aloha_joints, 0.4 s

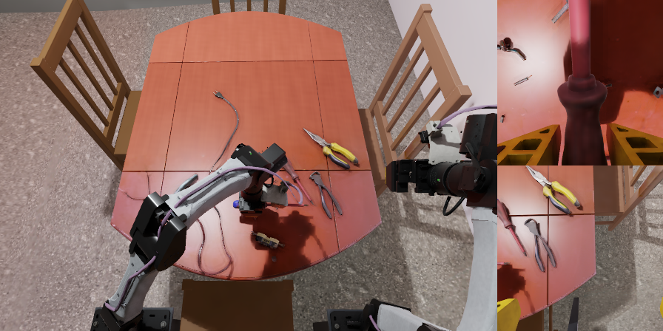R joints -13 76 99 -82 -6 -12, 279 -358 313, 52 -2 -86, 1 -100 2, 94. L joints -46 132 115 -74 0 44, 311 -5 58, -1 2 -100, -100 0 1, 32. Camera -8 -20 876, 48 3 -88, 1 -100 -3
[-0.795, 2.299, 2.004, -1.294, -0.003, 0.775, 0.34, -0.226, 1.334, 1.721, -1.423, -0.097, -0.213, 1.00]

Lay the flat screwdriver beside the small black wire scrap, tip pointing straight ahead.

[-0.775, 2.311, 2.026, -1.303, 0.002, 0.363, 0.27, -0.226, 1.334, 1.721, -1.423, -0.097, -0.213, 1.00]
